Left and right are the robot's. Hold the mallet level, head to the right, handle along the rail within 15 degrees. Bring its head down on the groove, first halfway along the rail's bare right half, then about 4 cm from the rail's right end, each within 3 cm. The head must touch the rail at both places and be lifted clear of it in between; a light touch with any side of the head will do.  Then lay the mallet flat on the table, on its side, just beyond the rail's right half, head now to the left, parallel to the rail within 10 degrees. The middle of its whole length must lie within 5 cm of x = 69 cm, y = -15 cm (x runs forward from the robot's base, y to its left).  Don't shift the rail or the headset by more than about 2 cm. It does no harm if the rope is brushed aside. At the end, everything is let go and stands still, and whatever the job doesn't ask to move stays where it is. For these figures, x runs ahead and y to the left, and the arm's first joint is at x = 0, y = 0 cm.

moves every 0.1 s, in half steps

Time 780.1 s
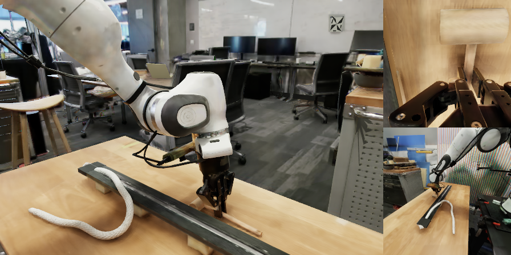C517 R514603393512599490564500576011e420475347

hold
hold
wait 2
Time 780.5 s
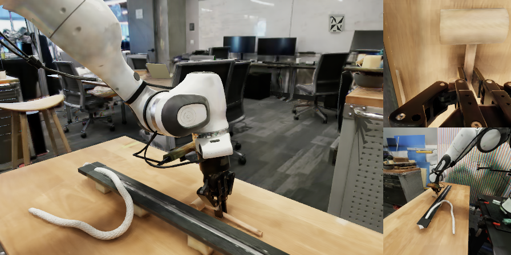C517 R514603393512599490565500576011e420475347

R497498499500500500529
R497498499500500500529
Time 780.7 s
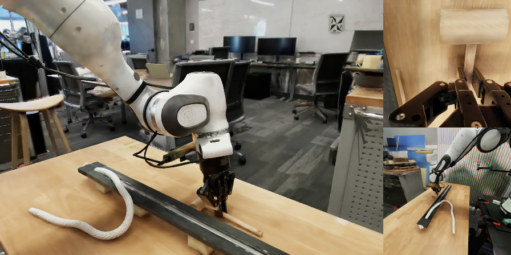C517 R514603393512599490565500576016e420475347

R497496499500500500529
R497496499500500500520
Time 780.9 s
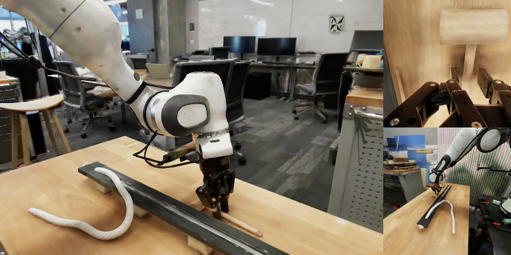C517 R514603393512599490565500576032e420475347

R497472499500500500522
R497450499500500500513
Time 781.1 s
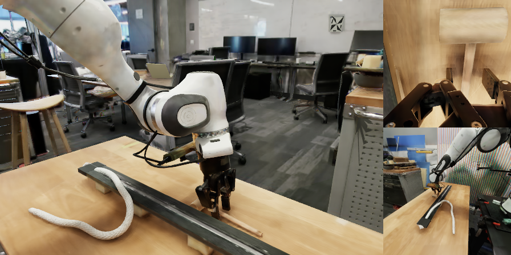C517 R514602393513599490564500576043e420475347

R497406499501500502540
R492370497499500503538
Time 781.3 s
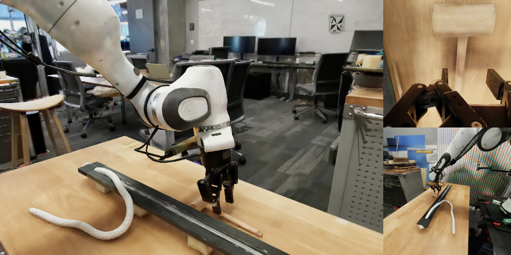C517 R516597394514599491564498576053e419472347

R483344490498500505533
R475334487496500506528
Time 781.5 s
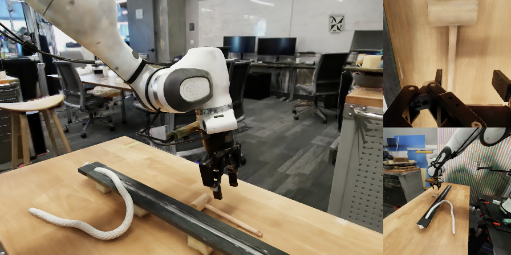C517 R517586395515598491565497576068e417467346

R471378482497500508520
R467428479497500508512
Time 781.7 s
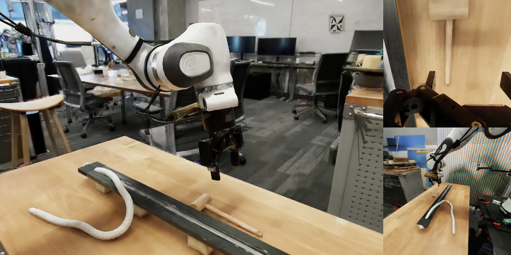C517 R517576396514599491565497576082e416461344

R471474478496500506500
R475500476496498506500
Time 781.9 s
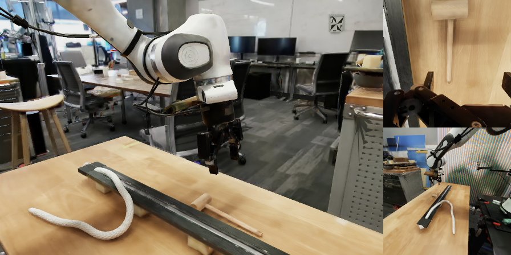C517 R516574395513599491565498576084e415459343

R478506479495498504500
R480502484
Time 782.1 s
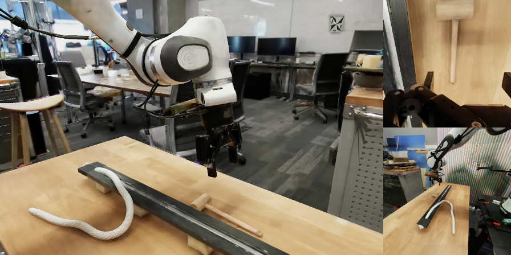C517 R515575394513599490565499576084e415459343

R485496491
R490492496
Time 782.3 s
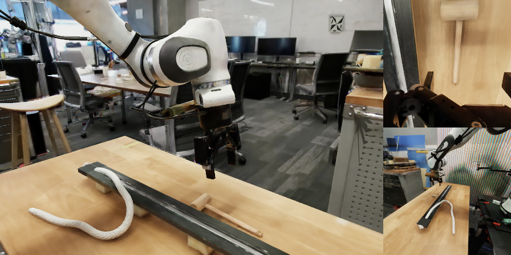C517 R514575393512599489565500576084e414459343

R493490499
R497492499
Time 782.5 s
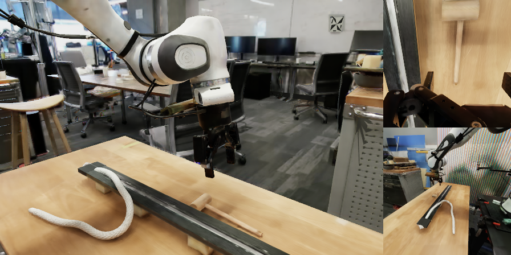C517 R514574393512599489565500576084e414458343

hold
hold
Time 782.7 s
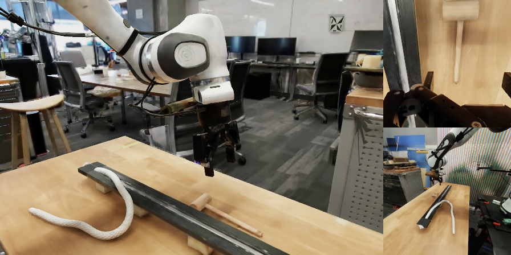C517 R514574393512599490565500576084e414457342

R501504502
R501504502
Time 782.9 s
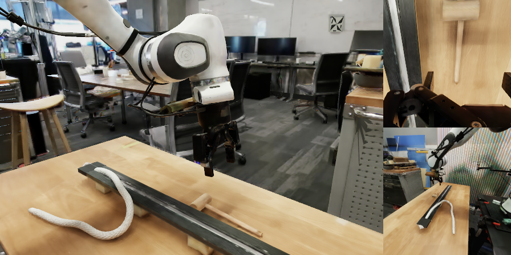C517 R513574393512599490565500576084e414457342

R501504502
R503504501
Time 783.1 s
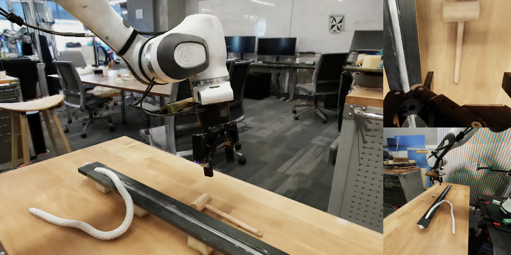C517 R513574393512599490564500576084e414457342

R503502501
R504502500
R504502500
R504502500
R503502501
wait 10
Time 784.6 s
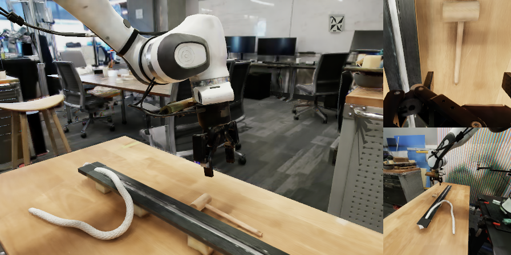C517 R513574393512599490564500577084e414457342

hold
hold
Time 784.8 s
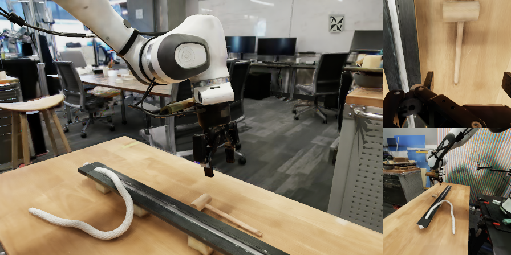C517 R513574393512599490564500577084e414458342

hold
hold
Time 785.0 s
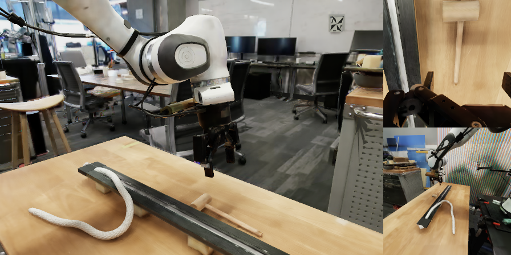C517 R514574393512599490564500577084e414458342

hold
hold
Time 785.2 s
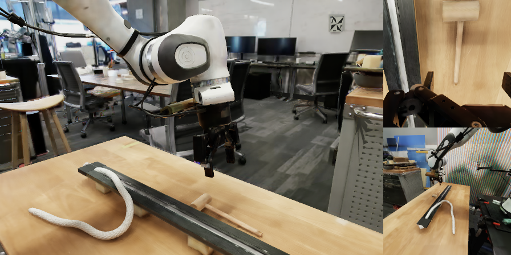C517 R514574393512599490564500577084e414458342

done
